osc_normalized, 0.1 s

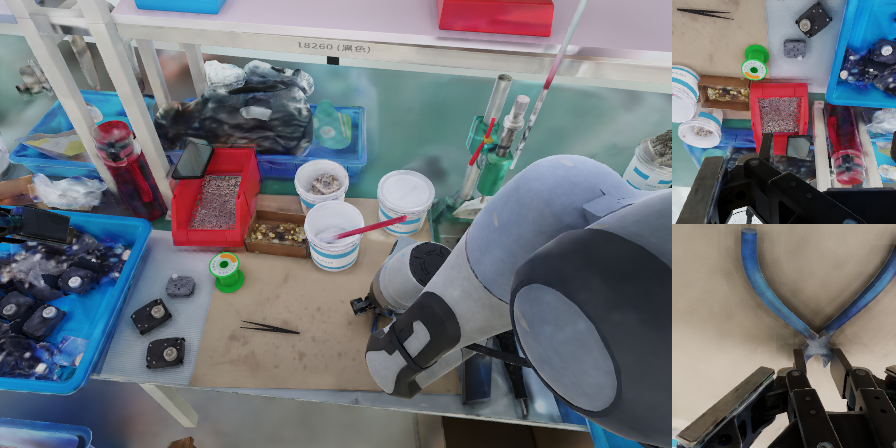R 488 -77 24, 34 16 -93, -44 90 0, 26. L 347 361 411, 48 -2 -88, -1 100 -2, 88. Camera 53 -11 811, 63 2 -77, 3 -100 0

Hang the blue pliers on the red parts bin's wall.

[-0.027, 0.034, 0.006, -0.001, 0.002, 0.088, 0.99, 0.000, 0.000, 0.000, 0.000, 0.000, 0.000, -0.99]
